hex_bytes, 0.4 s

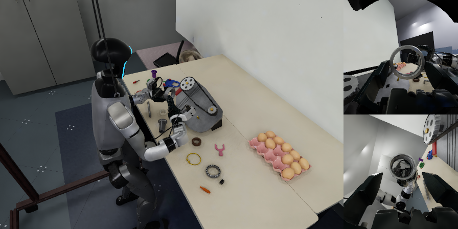R 0 711 869, -20 -25 95, 28 91 30, 82. L -16 704 918, 69 -43 -58, -58 16 -80, 72. Camera 863, 0 67 74, 100 0 0

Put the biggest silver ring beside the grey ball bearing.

80481888C8467EA81B0008078068037F87F77F39CE
